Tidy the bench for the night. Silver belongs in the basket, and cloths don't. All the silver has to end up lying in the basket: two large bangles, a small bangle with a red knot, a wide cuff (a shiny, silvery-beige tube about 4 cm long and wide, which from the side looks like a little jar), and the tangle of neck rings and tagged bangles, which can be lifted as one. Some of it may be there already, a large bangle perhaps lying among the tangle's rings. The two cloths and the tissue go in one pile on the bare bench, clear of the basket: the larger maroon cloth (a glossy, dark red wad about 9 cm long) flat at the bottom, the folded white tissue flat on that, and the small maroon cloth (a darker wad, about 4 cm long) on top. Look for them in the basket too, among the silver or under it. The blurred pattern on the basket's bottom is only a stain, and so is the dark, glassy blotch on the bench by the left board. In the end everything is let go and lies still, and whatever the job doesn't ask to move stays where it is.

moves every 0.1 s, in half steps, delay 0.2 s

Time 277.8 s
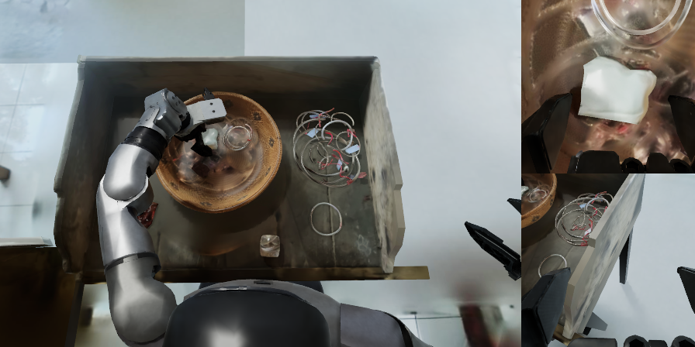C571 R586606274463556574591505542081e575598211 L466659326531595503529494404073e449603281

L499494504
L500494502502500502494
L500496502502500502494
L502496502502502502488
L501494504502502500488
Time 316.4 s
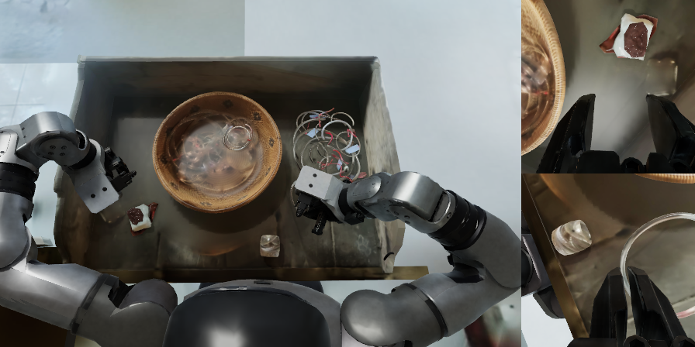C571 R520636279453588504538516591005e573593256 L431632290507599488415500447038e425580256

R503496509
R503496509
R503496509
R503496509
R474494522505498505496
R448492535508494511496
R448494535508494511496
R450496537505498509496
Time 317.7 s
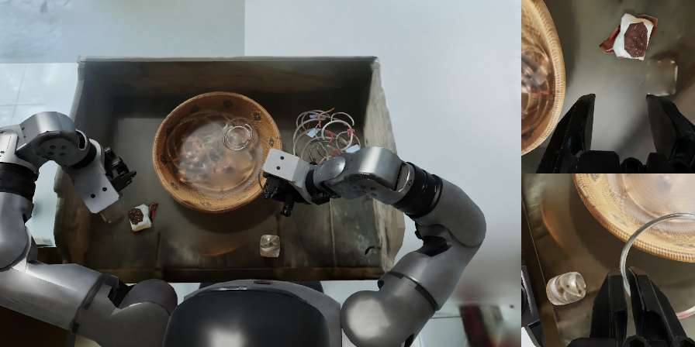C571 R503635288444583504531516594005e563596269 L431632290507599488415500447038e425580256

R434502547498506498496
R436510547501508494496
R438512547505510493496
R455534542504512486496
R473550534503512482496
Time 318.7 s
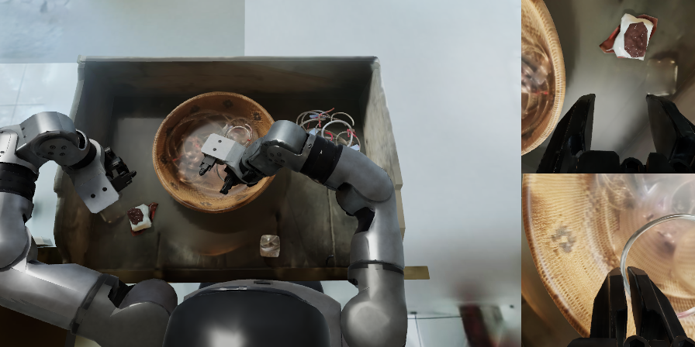C571 R481648298455589503540517590005e536600281 L431632290507599488415500447038e425580256

R498516514503502494496
R498512512
R498510512
R497508510506500501496
R497506510506500501496
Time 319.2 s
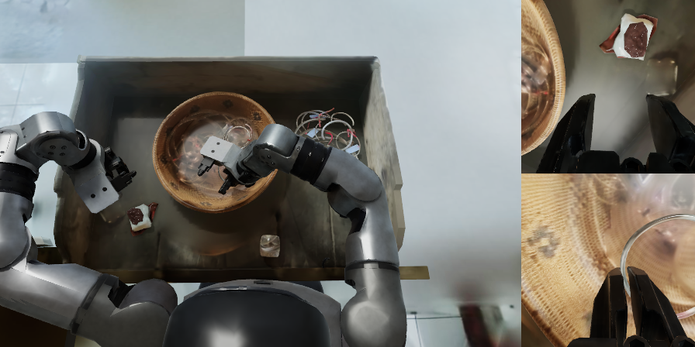C571 R481654299459591502542516589005e534602281 L431632290507599488415500447038e425580256

R497504510506500501496
R497504510506500501496
R497504510506500501496
R497500510
R497494510
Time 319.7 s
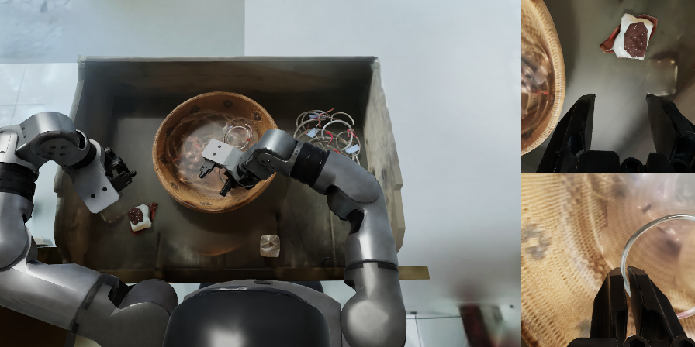C571 R481657299459591503542516589005e534603281 L431632290507599488415500447038e425580256

R497492510
R497492510
R497492510
R497490510
R497490508
R497490510
R497490510
R497490510
R497490510
R497490510
R497492508
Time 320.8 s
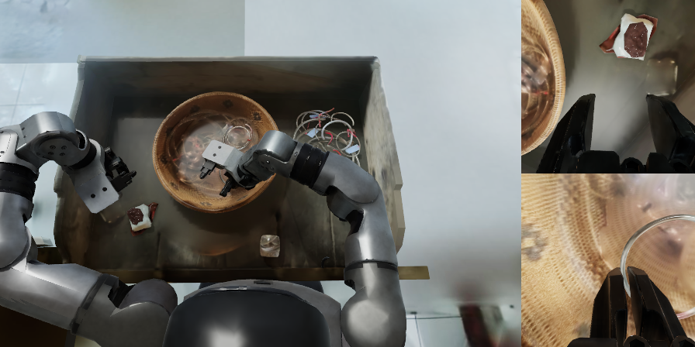C571 R481657299459591503542516589005e534604280 L431632290507599488415500447038e425580256

R497494506
R499494504
R499494504
R499494504
R497496504
R497494504
R499494504
R499494504
R497496504
R497494504
R497494504
R499494504
R497494504502500500520
R499494504502500500520
R499494504502500500515
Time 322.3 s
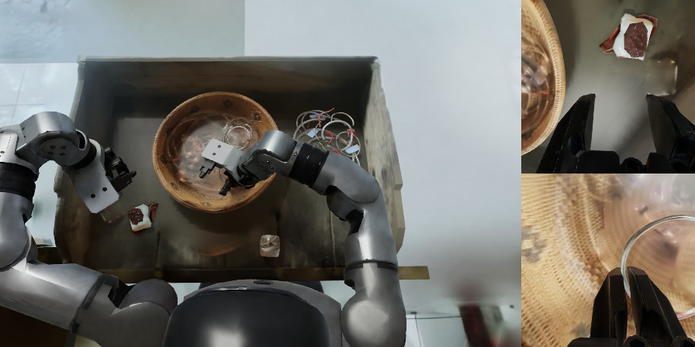C571 R481657300459591504542515589007e534604281 L431632290507599488415500447038e425580256

R499496504
R499496504
R499494504
R499494504
R509460505503498505500
R519424507507498507500
R543400508514500516500
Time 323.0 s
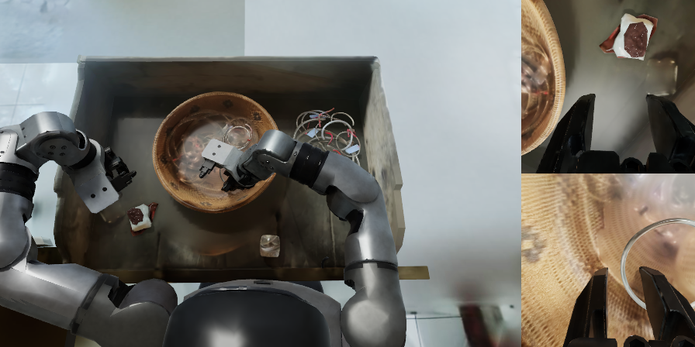C571 R482656300459591505542514589023e537602280 L431632290507599488415500447038e425580256

R558396507517502525500
R571426515519510519500
R565452514518512513500
R562474517517514507500
R569480524518520503500
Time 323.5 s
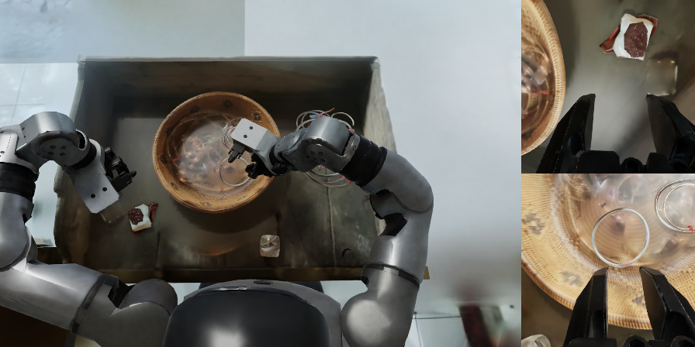C571 R496640304451585518547509588023e552597277 L431632290507599488415500447038e425580256

R573488529518522501500
R569490528516524500500
R571492529514526498500
R572492531512528498500
R569494528510526498500
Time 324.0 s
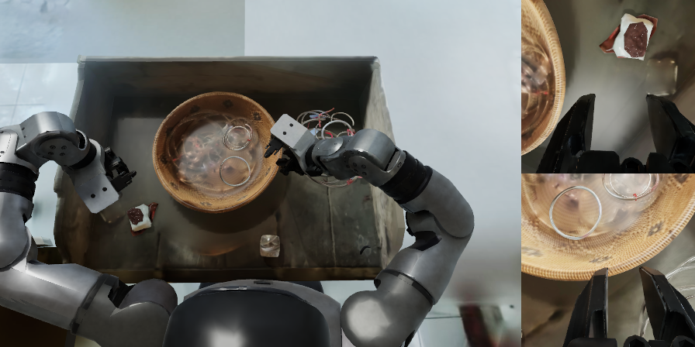C571 R512639309455583534562501579023e563597269 L431632290507599488415500447038e425580256

R566498530512528498500
R568502530513530496500
R555502526510526498500
R547502523511524496500
R545504523511524496500
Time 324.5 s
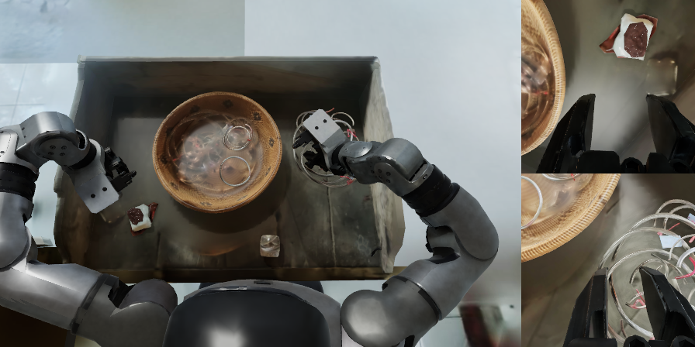C571 R527640314466582547577495564023e569598263 L431632290507599488415500447038e425580256

R545506521511524496500
R538504518509520497500
R530502517509518497500
R526500514507516497500e503514492
R521500511507512497500
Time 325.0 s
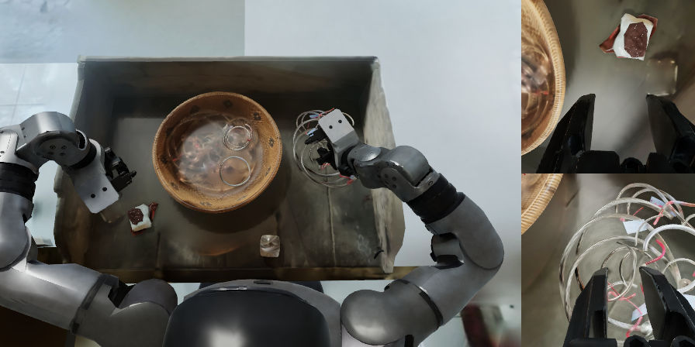C571 R535643317477580555585489552023e571599260 L431632290507599488415500447038e425580256

R517498509506510499500
R519498509507508497500
R517498509507508497500
R517498511507508497500
R515498508505508497500
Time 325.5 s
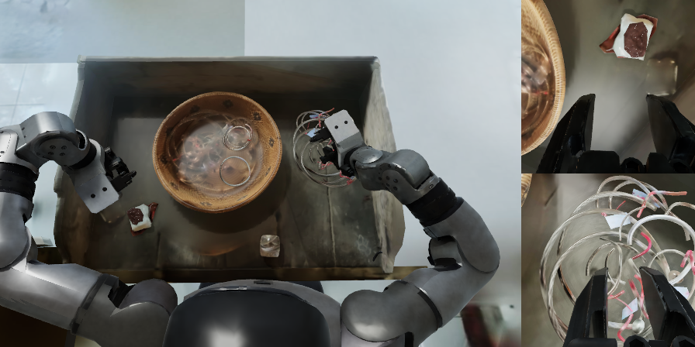C571 R538645318482579558588487545023e571602259 L431632290507599488415500447038e425580256

R511496506504504499500
R507496505
R505494505
R505492505
R506494503
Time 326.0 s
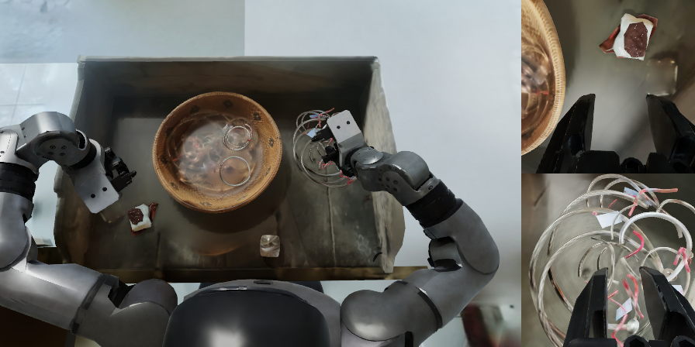C571 R539645318483579560589486543023e571602259 L431632290507599488415500447038e425580256

R505494505
R505494505
R506494503
R506494503
R506494503
R505494505
R505494505
R506494503
R506494503
R506494503
R506494503
R506494503
R504496503
R502496502
hold
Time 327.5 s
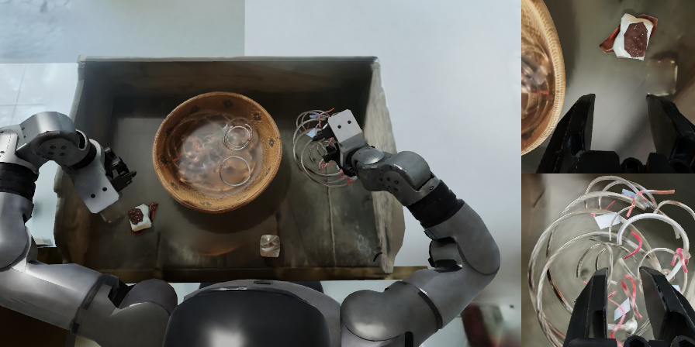C571 R539645318484578560589486543023e571602259 L431632290507599488415500447038e425580256

hold
R501502504
R499504508498500502500
R498508512
R498510512
R499510510498500502500
R498508512
R496508512500498502500
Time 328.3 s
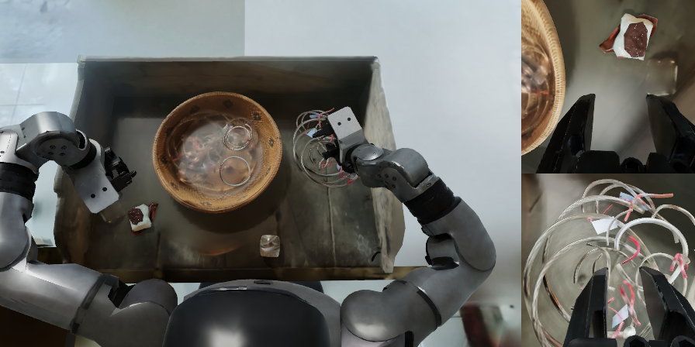C571 R539646320483578560590487542023e570603260 L431632290507599488415500447038e425580256

R496508512500498502500
R496508512497498504500
R498508512
R498508512
R499506510
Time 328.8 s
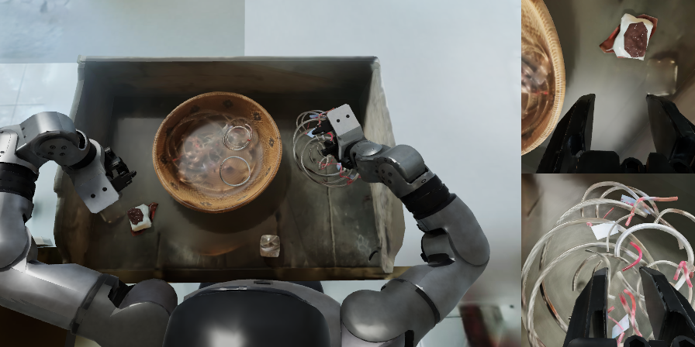C571 R539647323481579559589489543023e569603261 L431632290507599488415500447038e425580256

R497506510
R497508508
R497510510
R497510510
R497510510
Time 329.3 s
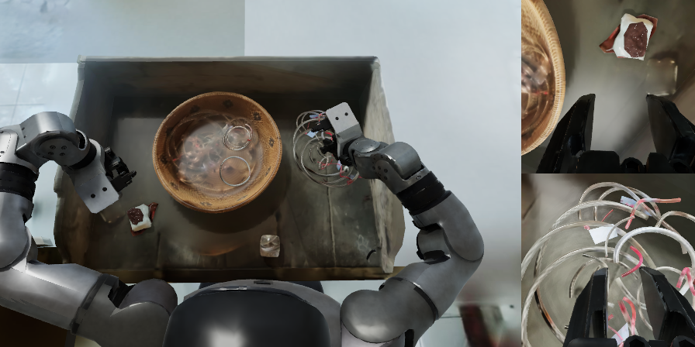C571 R538649324481579559590490543023e568604263 L431632290507599488415500447038e425580256

R497510510
R495510509
R494510511
R494508511
R497508510
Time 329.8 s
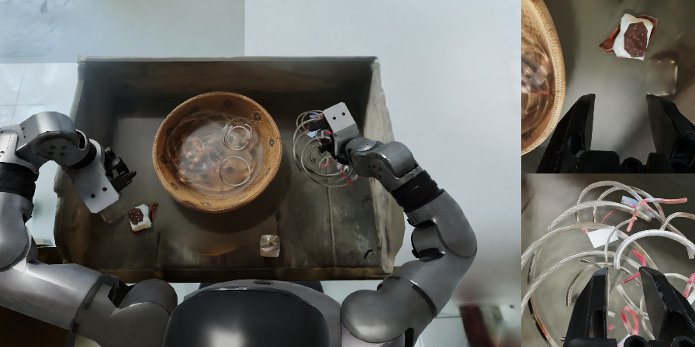C571 R538652326481579558590490543023e567605264 L431632290507599488415500447038e425580256

R497508510
R497510510
R497508510
R497504506
R497500504
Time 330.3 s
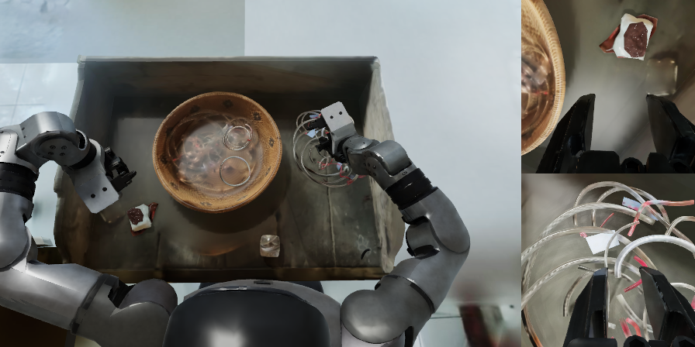C571 R537654327481579558590490543023e565606265 L431632290507599488415500447038e425580256

R496498501
R496498501
R496498501
R496498501
R496498501
R496498501
R496498501
R496498501
hold
hold
R496498501
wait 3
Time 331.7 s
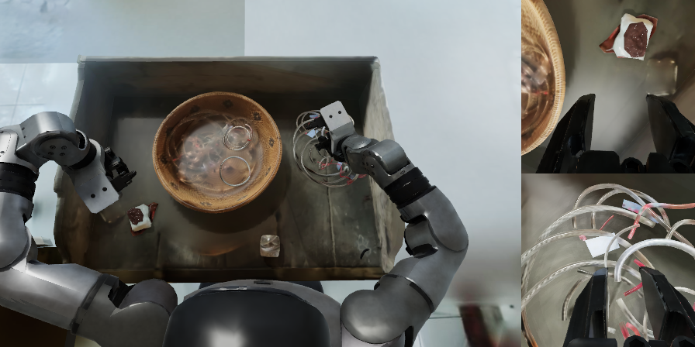C571 R537654328481579559589489543023e565606265 L431632290507599488415500447038e425580256

hold
R500502500500500502477
R502502500500500500477
R502500500500500500489
R502500500500500500494
R502500500500500500494
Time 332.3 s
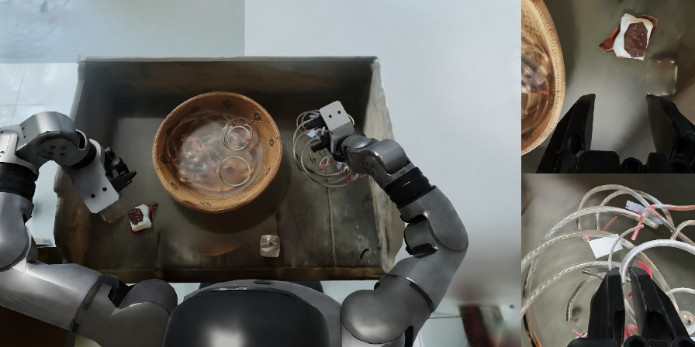C571 R536654328480579558589491544007e565606265 L431632290507599488415500447038e425580256

R504500501500500500494
R504500501
R504500501
R504500501
R504500501
R504500501
R504500501
R504500501
hold
R502488500
R500474500
R496460499
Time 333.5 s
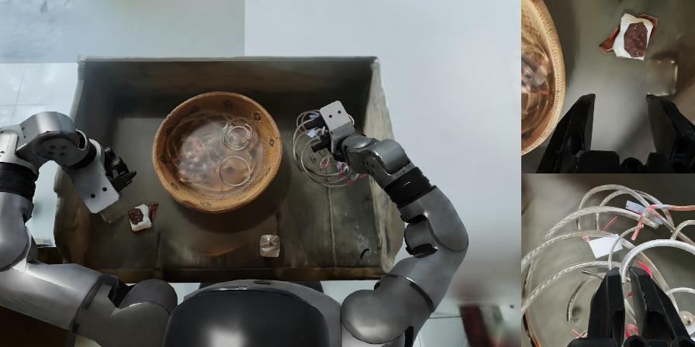C571 R537654328480579558589491544007e565606265 L431632290507599488415500447038e425580256

R488448502
R482428501
R480414501
R480406497
R478406497
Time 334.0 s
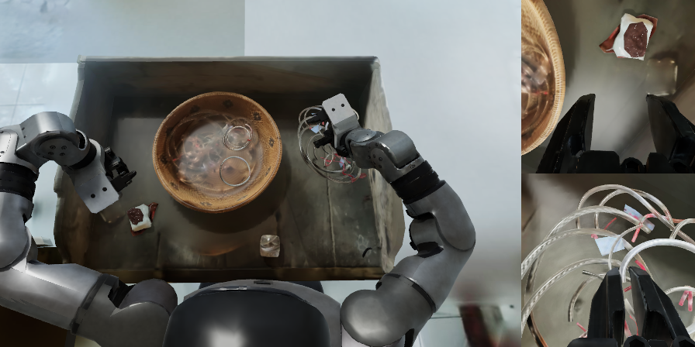C571 R537644327482580557589489544007e565602266 L431632290507599488415500447038e425580256

R484436498
R488466500
R496488501
R495488503
R493486505
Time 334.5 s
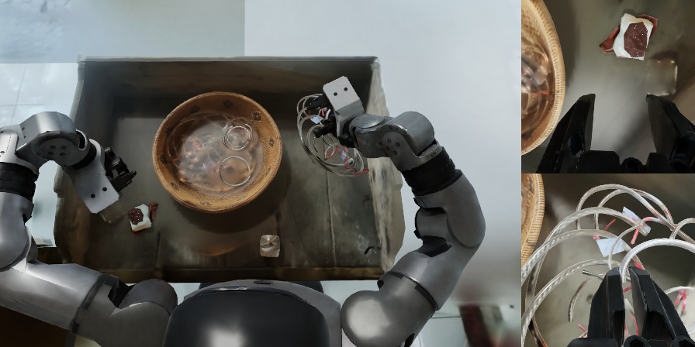C571 R534634326481580557589490545007e565596268 L431632290507599488415500447038e425580256

R495486505
R495486505
R495486505
R495486505
R495486505
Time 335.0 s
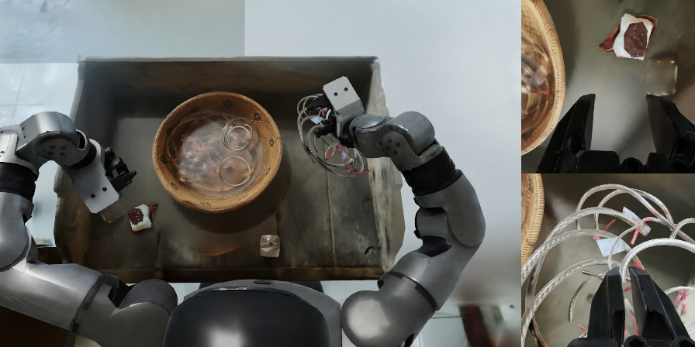C571 R534634326481580557589490545007e565596268 L431632290507599488415500447038e425580256

R495486505
R495486505
R495486505
R495488505
R495492503
R497494504
R498496502
R498496502
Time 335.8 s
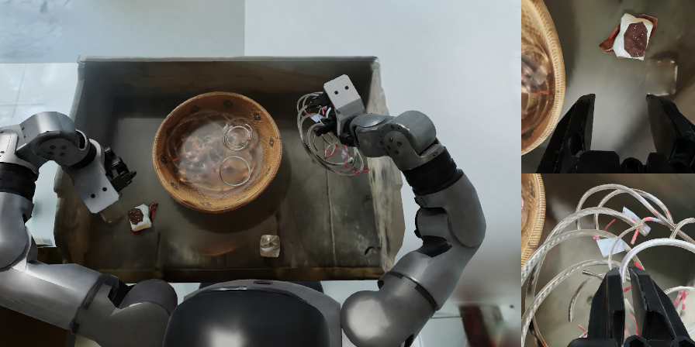C571 R534632327480579558589490544007e565596268 L431632290507599488415500447038e425580256

R498498502
R498498502
R498498502
R498498502
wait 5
R470486498502490500494
R444472494504478501494
R447476492502478500494
R443480488500478500494
R439482487498478500494
R425478487498472502494
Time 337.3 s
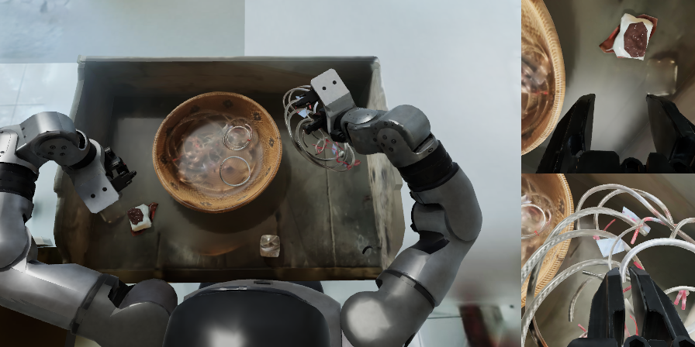C571 R526627327473577558584489553007e562594271 L431632290507599488415500447038e425580256

R425480489498474502494
R427486489498476500494
R430488492498478498494
R427492491498478498494
R424496493496480497494
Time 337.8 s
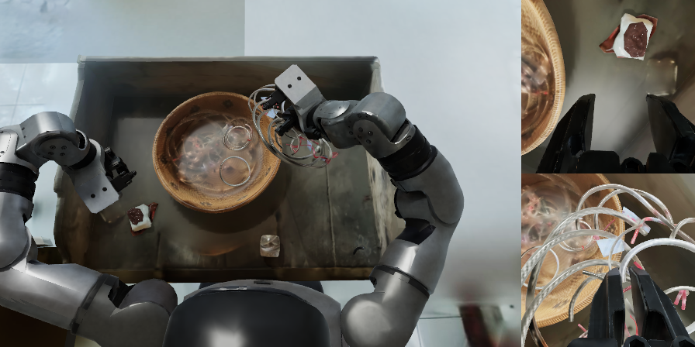C571 R507621324459576550571491570007e554591276 L431632290507599488415500447038e425580256

R426500495497482495494
R428502497497482495494
R428504497499484494494
R427506499499486494494
R425510499499484496494
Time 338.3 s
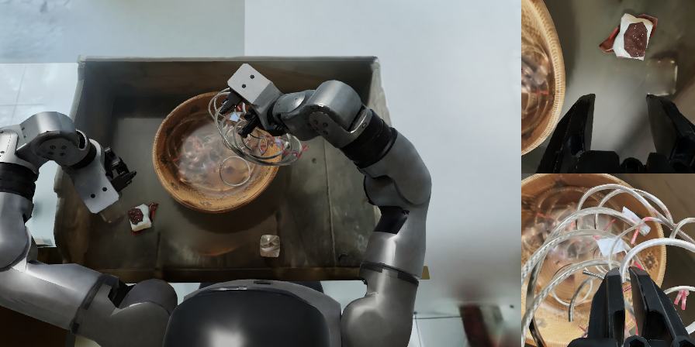C571 R489620322453577542558492581007e542588280 L431632290507599488415500447038e425580256

R425514499501484496494
R441516503501488496494
R457536506501494496494
R471554508
R485566506
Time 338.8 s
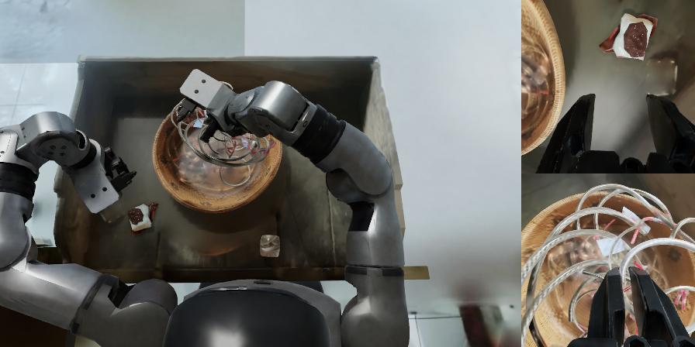C571 R474621320449578535548492587007e530586282 L431632290507599488415500447038e425580256

R495560507
R501548508
R499532504
R500528502
R502526502
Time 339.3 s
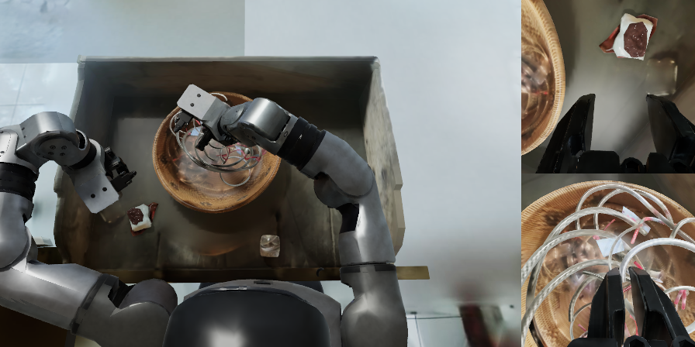C571 R471633321449578535548493587007e527593282 L431632290507599488415500447038e425580256

R500528500
R500524500
R498522498
R498520498
R500520500
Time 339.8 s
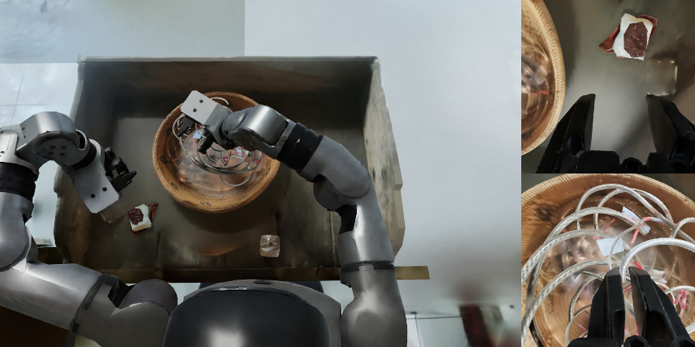C571 R471637322449578536549492587007e527595282 L431632290507599488415500447038e425580256

R500518500
R500516500
R500514498
R500510498
R500508498
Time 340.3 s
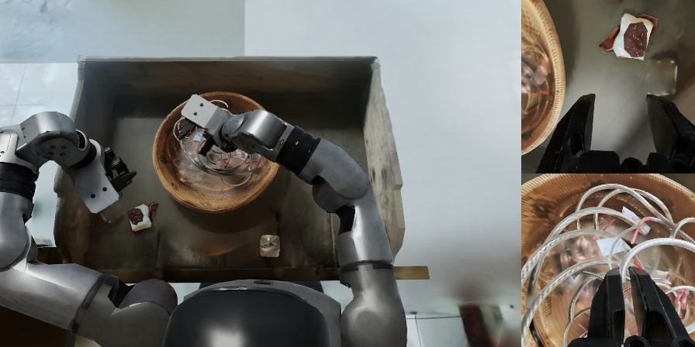C571 R471640322449578536549492587007e527597282 L431632290507599488415500447038e425580256

R500506498
R500506498
R500506498
R500506498
R500506498
R500506500
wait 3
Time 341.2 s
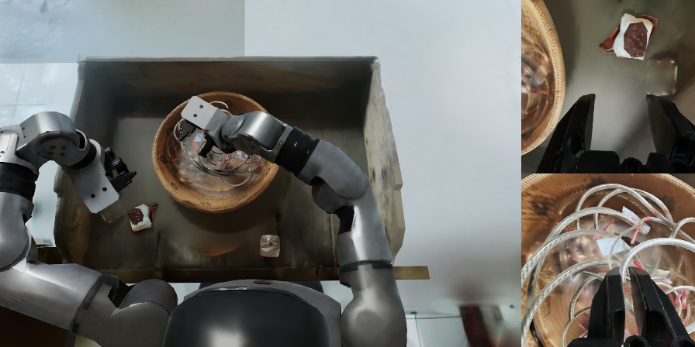C571 R470641321450579536548491587007e527597281 L431632290507599488415500447038e425580256

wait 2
R500504500
R500510500
R500512500
R502512500
R502514500
R502514498
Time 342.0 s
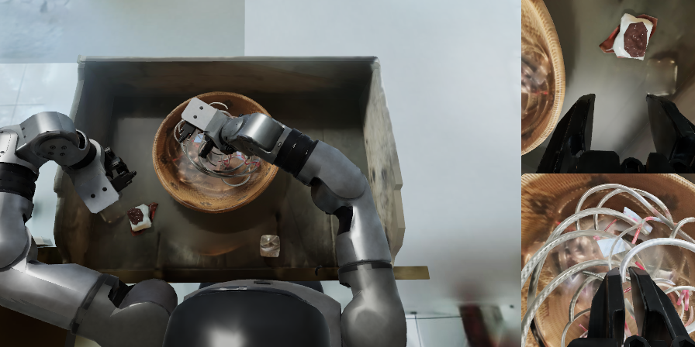C571 R470642322450578536548491587007e527598281 L431632290507599488415500447038e425580256

R502516500
R502514500
R502514500
R502514500
R502516498
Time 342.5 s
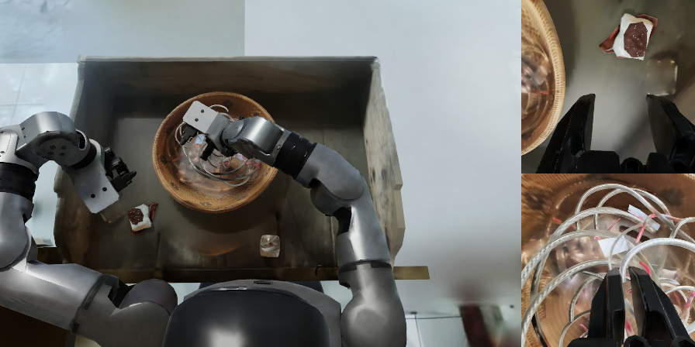C571 R470645322450578536548491587007e527600281 L431632290507599488415500447038e425580256

R502514498
R502514500
R500514500
R500516500
R502514498
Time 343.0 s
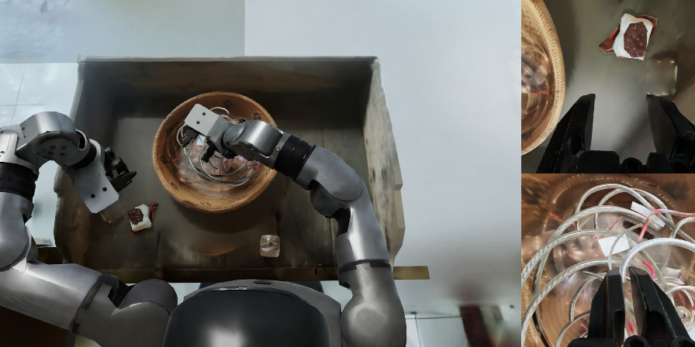C571 R470647322450578536548491587007e527601281 L431632290507599488415500447038e425580256

R502514498
R502514498
R500516498
R500514498
R502512498
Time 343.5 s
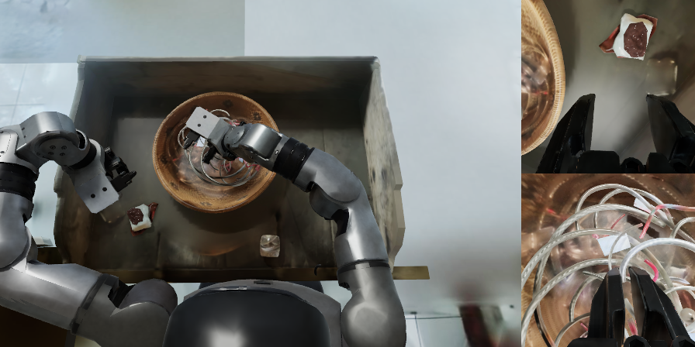C571 R470649322449578537548490587007e527602281 L431632290507599488415500447038e425580256

R503508496
R503508496
R503508496
R503508496
R503506496
R503506496
R503506496
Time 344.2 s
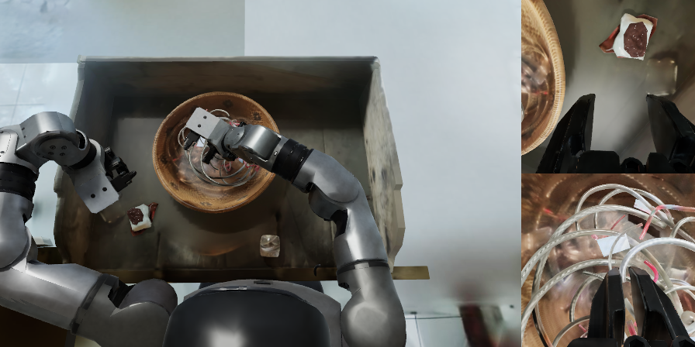C571 R470650322449578537548490587007e526603280 L431632290507599488415500447038e425580256

R503506494
R503506496
R503506494
R503506494
R503506494
R503506494
R503506494
R503506494
R503506496
R503506496
R502504498
R502504498
R502504498
R502504498
R502504498
R502504498
R502504498
R502504498500500498516
R502504498500500498516
R502502498500500498512
hold
